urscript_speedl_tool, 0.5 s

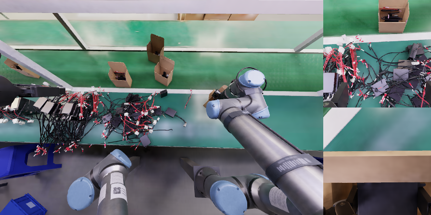R 377 655 264, 8 99 7, 69 0 -72, 67. L -386 317 177, 0 88 48, 100 3 -5, 88. Camera 748, -1 94 34, 100 1 0

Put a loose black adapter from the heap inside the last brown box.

speedl(in_tool([-0.002, 0.000, 0.015, 0.00, 0.00, 0.00]), a=5) # right
rq_move(21) # right
speedl(in_tool([0.000, 0.000, 0.000, 0.00, 0.00, 0.00]), a=5) # left
rq_move(0) # left
